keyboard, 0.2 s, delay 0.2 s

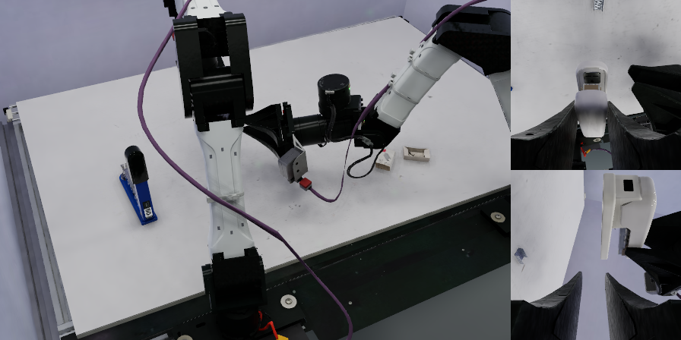R -13 646 837, -99 17 -4, -16 -98 -12, 25. L -75 608 833, 11 99 13, 94 -14 30, 28. Camera 755, 0 67 74, 100 0 0

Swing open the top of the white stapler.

L> f2 x28
